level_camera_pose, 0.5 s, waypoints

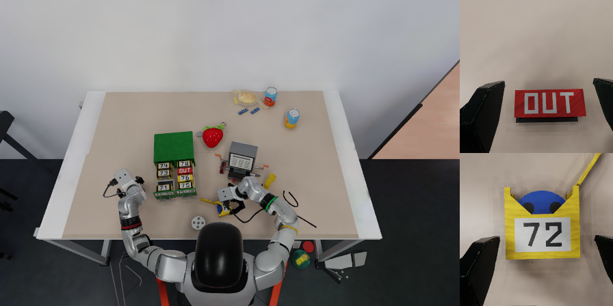R 13 1076 391, -48 87 -15, -30 -1 95, 80. L -387 1020 451, -49 67 56, 76 1 65, 72. Camera 1107, 2 86 51, 100 -2 0
R503769348452587485470499595080 L403755363451567556576501565072

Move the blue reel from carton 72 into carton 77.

R503772347453587485469500595080 L403755363451566556576502565073
